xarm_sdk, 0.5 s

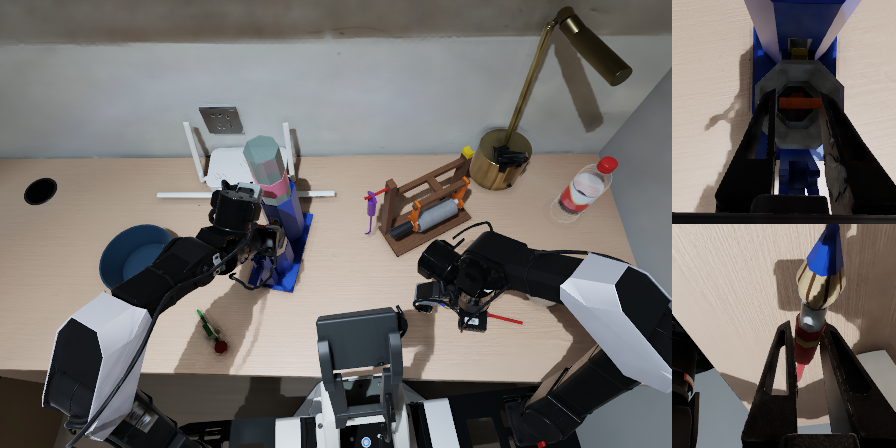R 186 -229 80, 0 -18 -98, 96 -29 6, 13. L 369 151 166, 61 -18 -77, -31 -95 -2, 20. Camera 1 15 851, 47 -1 -88, -12 -99 -5
right.set_servo_cartesian([185.6, -228.5, 80.2, 176.7, 9.6, 72.5])
right.set_gripper_position(110)
left.set_servo_cartesian([369.4, 151.3, 166.2, -178.7, -39.4, -18.7])
left.set_gripper_position(165)

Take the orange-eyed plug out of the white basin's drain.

right.set_servo_cartesian([147.3, -295.9, 33.3, 184.2, 27.1, 73.3])
right.set_gripper_position(0)
left.set_servo_cartesian([370.1, 151.0, 164.6, -178.5, -39.3, -18.9])
left.set_gripper_position(70)
